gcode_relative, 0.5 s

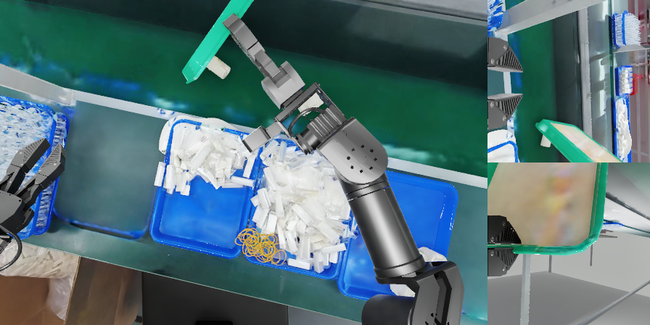R 708 -146 278, 79 62 1, -4 3 100, 4. L 487 233 232, 80 -26 -55, -31 -95 0, 29. Camera 450 -203 871, 1 7 -100, -1 -100 -7

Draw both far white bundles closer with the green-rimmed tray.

T1 G91 G1 X-42.5 Y-59.6 Z2.5 A-1.2 B0.6 C0.1 S0.0
T2 G91 G1 X0.0 Y0.0 Z0.0 A0.0 B0.0 C0.0 S30.0
